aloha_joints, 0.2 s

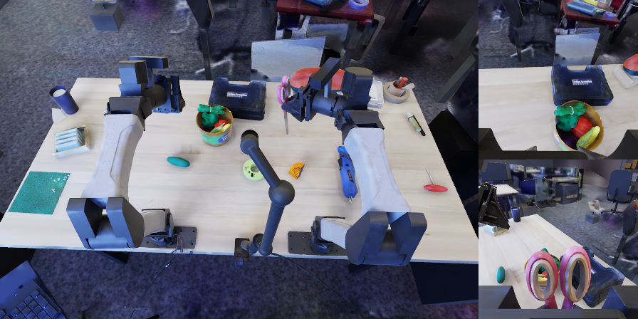R joints 1 65 63 -22 -51 -20, 313 -117 287, 56 79 -25, 82 -57 3, 29. L joints 3 66 68 -34 17 1, 336 219 251, 82 -24 -52, -19 -97 14, 50. Camera -222 2 842, 53 2 -85, 4 -100 0
[0.061, 1.160, 1.181, -0.594, 0.296, 0.019, 0.68, 0.015, 1.137, 1.106, -0.378, -0.896, -0.352, 0.39]

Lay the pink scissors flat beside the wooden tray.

[0.089, 1.117, 1.078, -0.428, 0.609, 0.058, 0.70, 0.138, 1.187, 1.033, -0.009, -1.087, -0.151, 0.00]
